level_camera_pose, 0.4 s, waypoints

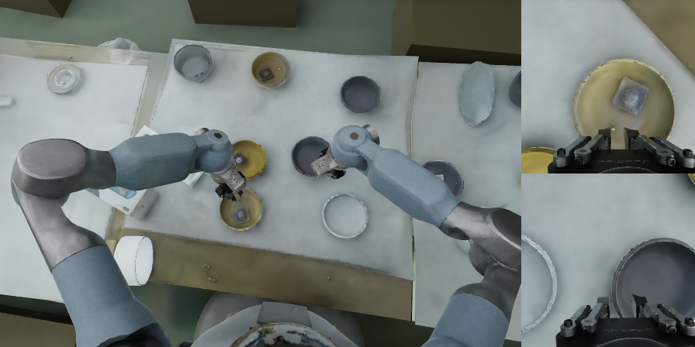R 150 1070 353, -8 99 14, -48 -16 86, 27. L -125 1077 267, 10 98 -14, -77 -2 -63, 17. Camera 1132, -5 95 31, 100 5 0
R538768338492599514452484586027 L469769317510598486423498437017

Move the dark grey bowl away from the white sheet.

R537774338492599514451484586028 L457762307488597477430476433022
